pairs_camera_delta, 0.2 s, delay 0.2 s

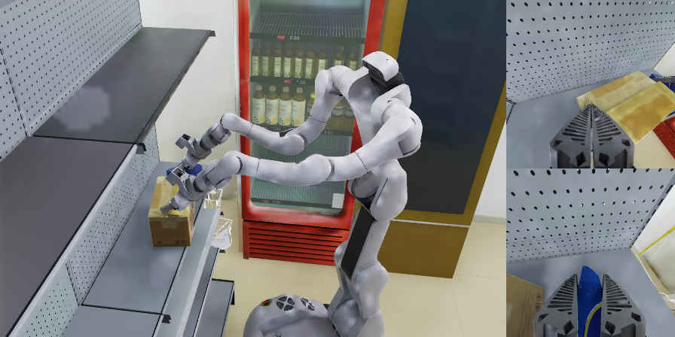R -355 21 2163, -64 51 58, 29 -54 79, 60. L -333 153 1799, -63 41 66, 44 -51 74, 0. Base. Camera 1315, 0 -83 -56

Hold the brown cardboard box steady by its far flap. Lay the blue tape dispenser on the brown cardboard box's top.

R: position x=+2 y=-5 z=-2 rotation rx=+0.2 ry=+0.0 rz=-0.2 grip=-41 | L: position x=+0 y=+0 z=+0 | base forward=+0 left=+0 turn_left=+0.0
